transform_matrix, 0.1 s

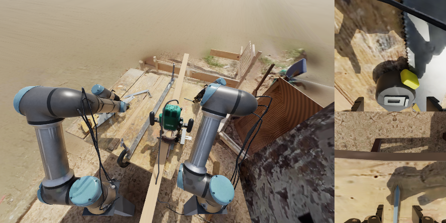R 764 -321 27, 23 48 -85, -90 43 0, 43. L 682 299 38, 35 -35 -87, 71 71 0, 87. Camera -127 -39 923, 64 -2 -77, -1 -100 2
right matrix: -0.363 -0.904 0.228 0.764 -0.764 0.428 0.482 -0.321 -0.533 0.001 -0.846 0.027; gripper: 0.043
left matrix: -0.612 0.709 0.351 0.682 0.614 0.705 -0.354 0.299 -0.498 -0.001 -0.867 0.038; gripper: 0.087

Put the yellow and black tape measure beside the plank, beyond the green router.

right matrix: -0.362 -0.904 0.228 0.764 -0.765 0.427 0.481 -0.321 -0.532 0.000 -0.847 0.042; gripper: 0.044
left matrix: -0.612 0.710 0.348 0.682 0.615 0.704 -0.355 0.300 -0.497 -0.003 -0.868 0.022
